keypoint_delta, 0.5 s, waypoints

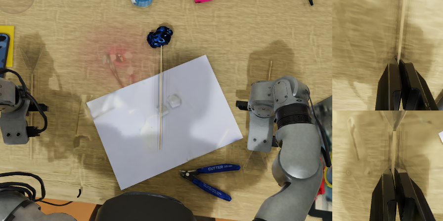R 258 835 96, 25 95 -20, -94 29 18, 2. L -284 836 129, 0 100 0, -100 0 -3, 2. Camera 848, 4 99 15, 100 -4 0

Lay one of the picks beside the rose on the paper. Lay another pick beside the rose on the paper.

R506452501480506497490502500 L529451501504500500495500500
